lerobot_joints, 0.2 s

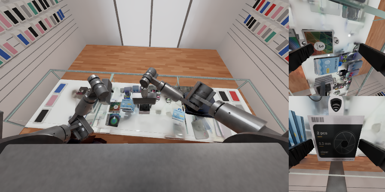R joints 155 -98 -143 -52 41 108 63, 445 -4 49, 0 0 -100, -1 -100 0, 96. L joints 54 89 -52 -102 -7 127 -143, 500 261 103, 26 0 -97, 97 0 26, 96. Torso joints 259. Base. Head 0 56. Camera 64 0 768, 56 -1 -83, -1 -100 0
{"right_j1.pos": 154.6, "right_j2.pos": -97.8, "right_j3.pos": -143.0, "right_j4.pos": -52.2, "right_j5.pos": 40.9, "right_j6.pos": 108.2, "right_j7.pos": 63.2, "right_grip.pos": 100, "left_j1.pos": 53.9, "left_j2.pos": 89.1, "left_j3.pos": -52.1, "left_j4.pos": -102.2, "left_j5.pos": -7.3, "left_j6.pos": 127.0, "left_j7.pos": -143.4, "left_grip.pos": 100, "t1.pos": 259.1, "forward.pos": 0.0, "left.pos": 0.0, "turn_left.pos": 0.0, "pan.pos": 0.0, "tilt.pos": 55.9}

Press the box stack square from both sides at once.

{"right_j1.pos": 154.6, "right_j2.pos": -97.8, "right_j3.pos": -143.0, "right_j4.pos": -52.2, "right_j5.pos": 40.9, "right_j6.pos": 108.3, "right_j7.pos": 63.2, "right_grip.pos": 100, "left_j1.pos": 53.9, "left_j2.pos": 89.1, "left_j3.pos": -52.1, "left_j4.pos": -102.2, "left_j5.pos": -7.3, "left_j6.pos": 127.0, "left_j7.pos": -143.4, "left_grip.pos": 99, "t1.pos": 259.1, "forward.pos": -0.1, "left.pos": -0.2, "turn_left.pos": 0.0, "pan.pos": 0.0, "tilt.pos": 55.8}
